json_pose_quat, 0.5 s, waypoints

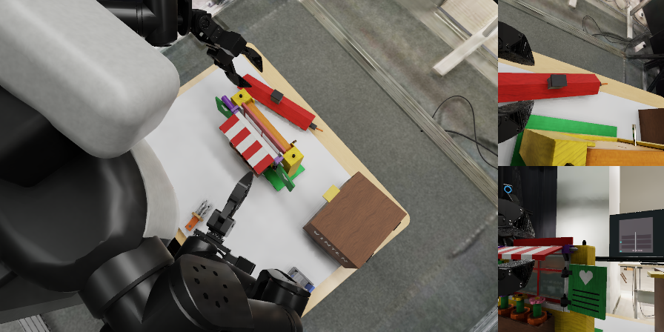R 252 -69 189, 94 35 3, 3 0 -100, 29. L 455 164 138, 33 -54 -78, -94 -25 -23, 48. Camera 117 -236 1142, 15 19 -97, 78 -62 0
{"right": {"position": [0.252, -0.069, 0.189], "rotation": [0.586, -0.576, 0.393, -0.413], "gripper": 0.029}, "left": {"position": [0.455, 0.164, 0.138], "rotation": [0.107, 0.724, -0.603, 0.317], "gripper": 0.048}}

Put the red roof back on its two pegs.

{"right": {"rotation": [0.587, -0.575, 0.393, -0.412], "gripper": 0.030}, "left": {"position": [0.487, 0.119, 0.089], "rotation": [0.182, 0.767, -0.566, 0.241], "gripper": 0.047}}
